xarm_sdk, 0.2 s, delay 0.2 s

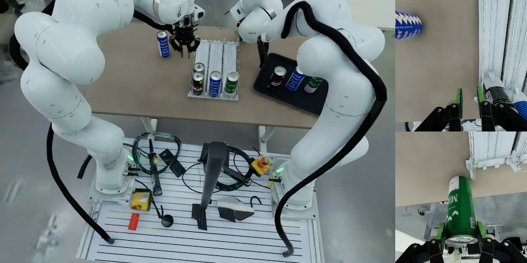R 728 -160 121, 55 -10 -83, 17 98 0, 53. L 454 127 133, -7 -1 -100, -1 -100 1, 29. Camera -305 16 907, 43 3 -90, 8 -100 1
right.set_servo_cartesian([728.5, -159.7, 120.8, -179.7, 34.1, 170.2])
right.set_gripper_position(539)
left.set_servo_cartesian([453.6, 127.4, 132.6, 179.6, 4.0, -0.5])
left.set_gripper_position(296)

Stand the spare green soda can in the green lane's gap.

right.set_servo_cartesian([725.5, -160.3, 191.4, -179.9, 34.2, 170.1])
right.set_gripper_position(128)
left.set_servo_cartesian([453.7, 127.5, 132.5, 179.6, 4.1, -0.4])
left.set_gripper_position(300)
